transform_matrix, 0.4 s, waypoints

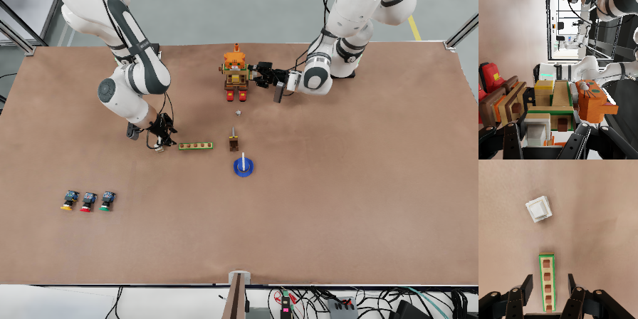R 423 -275 82, -2 26 -97, -100 -2 2, 54. L 133 54 142, -25 -97 0, 1 -1 100, 63. Camera 826 28 928, -33 -2 -94, 0 100 -2
right matrix: 0.019 -1.000 -0.021 0.423 -0.966 -0.024 0.258 -0.275 -0.258 0.015 -0.966 0.082; gripper: 0.054
left matrix: 0.969 0.010 -0.246 0.133 -0.246 -0.008 -0.969 0.054 -0.012 1.000 -0.005 0.142; gripper: 0.063

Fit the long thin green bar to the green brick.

right matrix: 0.019 -1.000 -0.005 0.434 -0.967 -0.020 0.253 -0.278 -0.253 0.000 -0.967 0.075
left matrix: 0.970 0.006 -0.242 0.133 -0.242 -0.009 -0.970 0.054 -0.008 1.000 -0.007 0.142; gripper: 0.023
